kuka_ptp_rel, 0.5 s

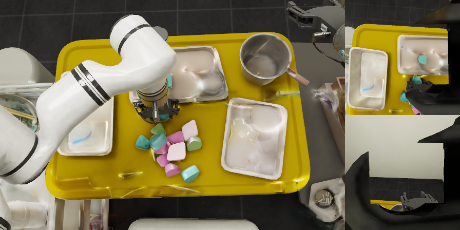R joints 29 121 -67 -109 -162 -80 175, 521 -225 179, 81 13 -58, 15 -99 -2, 62. L joints -69 -109 116 57 125 92 -236, 359 72 10, 0 0 -100, 10 -99 0, 37. Camera 164 4 700, 27 6 -96, 0 -100 -6

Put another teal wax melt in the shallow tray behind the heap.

L: PTP_REL {A1 -3.81, A2 4.55, A3 -3.90, A4 5.59, A5 -3.84, A6 8.38, A7 -3.08}
L: GRIP(0.0)
